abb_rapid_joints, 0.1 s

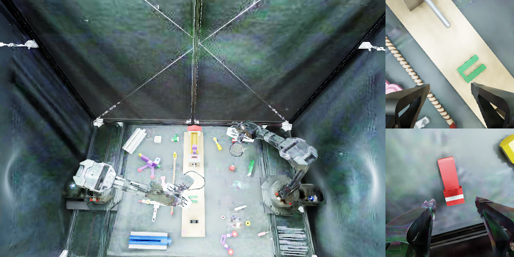R joints -56 11 25 1 50 -129, 306 -259 59, 4 1 -100, 28 96 2, 53. L joints -11 11 18 23 50 -77, -20 51 75, 25 -25 -94, -61 -79 4, 60. Camera -208 17 1216, 45 -1 -89, 2 -100 2
T_ROB_R: MoveAbsJ [-55.8,10.8,25.1,1.5,49.6,-129.1], vmax, fine, tool0;
T_ROB_R: g_MoveTo 52.7;
T_ROB_L: MoveAbsJ [-11.1,11.4,17.9,22.6,50.2,-77.1], vmax, fine, tool0;
T_ROB_L: g_MoveTo 60.4;

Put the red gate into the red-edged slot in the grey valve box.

T_ROB_R: MoveAbsJ [-56.1,11.1,23.5,1.0,50.1,-130.7], vmax, fine, tool0;
T_ROB_R: g_MoveTo 51.5;
